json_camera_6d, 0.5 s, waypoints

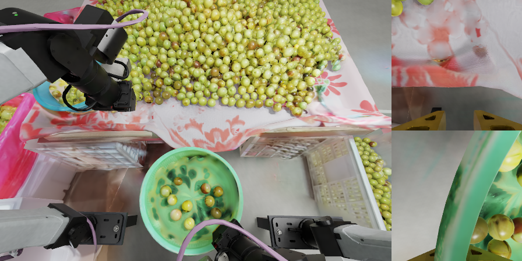R 66 257 414, -25 20 95, -60 -80 1, 8. L -190 -66 449, -1 19 98, 100 1 0, 18. Camera 923, -1 -42 -91
{"right": {"position": [0.066, 0.257, 0.414], "rotation": [-0.756, 0.567, -0.327, -0.603, -0.798, 0.010], "gripper": 0.008}, "left": {"position": [-0.190, -0.066, 0.449], "rotation": [0.013, -0.983, 0.186, 1.000, 0.014, 0.003], "gripper": 0.018}}

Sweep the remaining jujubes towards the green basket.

{"right": {"position": [0.094, 0.195, 0.357], "rotation": [-0.794, 0.561, -0.233, -0.579, -0.815, 0.008], "gripper": 0.000}, "left": {"position": [-0.190, -0.066, 0.449], "rotation": [0.013, -0.983, 0.186, 1.000, 0.014, 0.003], "gripper": 0.018}}
